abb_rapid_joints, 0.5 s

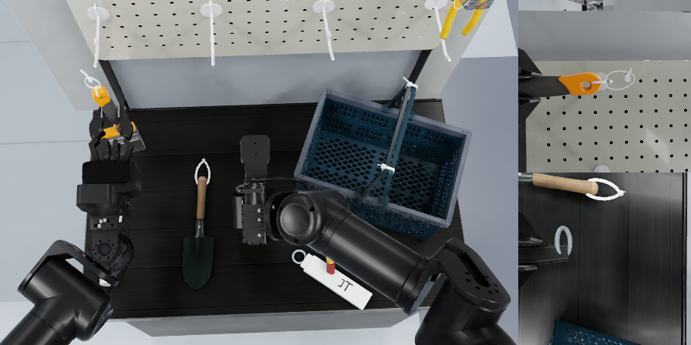R joints -43 -15 69 -66 -102 31 -59, 494 -24 75, 34 2 -94, 5 -100 0, 21. L joints -17 36 -48 -90 31 -19 38, 583 190 324, 99 -4 14, -4 -100 0, 22. Camera 147 -12 1186, 35 -2 -94, -7 -100 0
T_ROB_R: MoveAbsJ [-43.0,-15.0,69.4,-66.4,-102.4,30.9,-58.5], vmax, fine, tool0;
T_ROB_R: g_MoveTo 20.6;
T_ROB_L: MoveAbsJ [-16.7,36.3,-48.0,-89.6,30.6,-19.3,38.1], vmax, fine, tool0;
T_ROB_L: g_MoveTo 21.5;

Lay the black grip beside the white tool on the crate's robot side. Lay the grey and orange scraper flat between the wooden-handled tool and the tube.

T_ROB_R: MoveAbsJ [-36.4,-28.8,67.8,-86.0,-104.3,28.8,-63.4], vmax, fine, tool0;
T_ROB_R: g_MoveTo 0.0;
T_ROB_L: MoveAbsJ [-15.3,43.6,-47.8,-108.1,46.1,4.2,44.5], vmax, fine, tool0;
T_ROB_L: g_MoveTo 0.0;
